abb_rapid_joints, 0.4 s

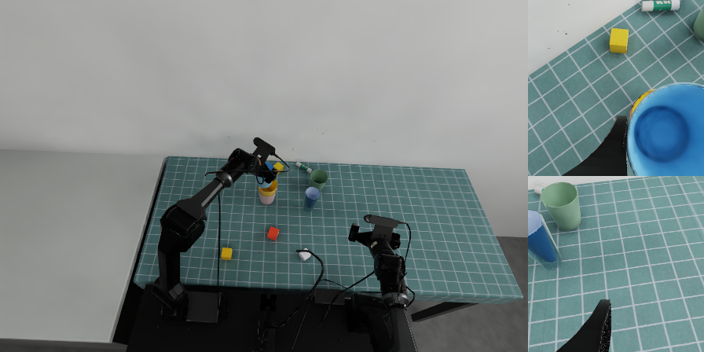R joints -6 39 -23 -1 27 3, 230 -325 219, 76 -10 -65, -14 -99 0, 99. L joints -31 108 -100 1 50 4, 440 38 225, 45 -31 -83, -58 -81 -1, 77. Camera -184 27 1086, 57 1 -82, 6 -100 3
T_ROB_R: MoveAbsJ [-5.7,39.4,-23.3,-0.9,27.5,2.6], vmax, fine, tool0;
T_ROB_R: g_MoveTo 98.8;
T_ROB_L: MoveAbsJ [-31.2,108.4,-100.3,0.5,50.5,3.6], vmax, fine, tool0;
T_ROB_L: g_MoveTo 76.5;

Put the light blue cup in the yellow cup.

T_ROB_R: g_MoveTo 99.8;
T_ROB_L: MoveAbsJ [-32.2,112.3,-99.5,0.7,45.7,2.8], vmax, fine, tool0;
T_ROB_L: g_MoveTo 65.4;
